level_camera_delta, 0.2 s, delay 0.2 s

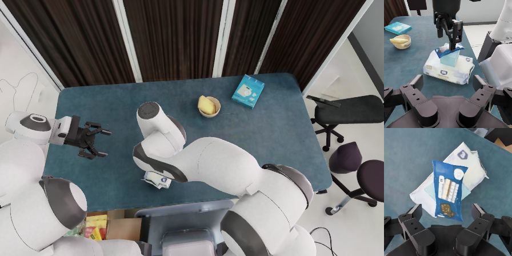R -126 983 413, 0 100 3, -87 2 -50, 85. L -329 920 404, 82 57 0, 0 0 -100, 85. Camera 1179, 1 89 46, 100 -1 0

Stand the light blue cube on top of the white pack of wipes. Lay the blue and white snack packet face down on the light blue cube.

R499426495497499499499 L500500500500500500500
